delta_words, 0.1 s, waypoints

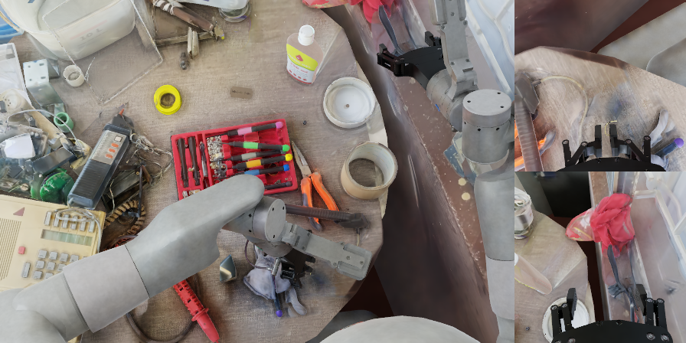R 244 939 487, -22 59 78, 96 -1 28, 71. L 85 1093 157, 38 92 -13, -32 0 -95, 10. Camera 1118, 0 96 28, 100 0 0

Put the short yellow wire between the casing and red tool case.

L right 2 down 6 near 2 tipaway 0 close 1
